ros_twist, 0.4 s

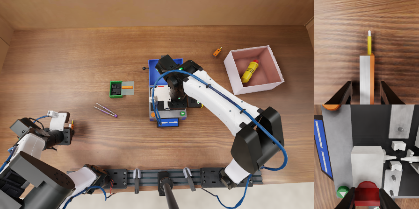R 291 -46 107, 1 1 -100, 100 1 1, 25. L 188 412 16, 33 -3 -94, -6 -100 1, 30. Camera 63 31 787, 31 -1 -95, -1 -100 0

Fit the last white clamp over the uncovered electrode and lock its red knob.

right_twist: {linear: {x: 0.001, y: -0.003, z: -0.021}, angular: {x: -0.01, y: 0.00, z: 0.00}}
right_gripper: {position: 0.013}
left_twist: {linear: {x: 0.000, y: 0.000, z: 0.000}, angular: {x: 0.00, y: 0.00, z: 0.00}}
left_gripper: {position: 0.031}
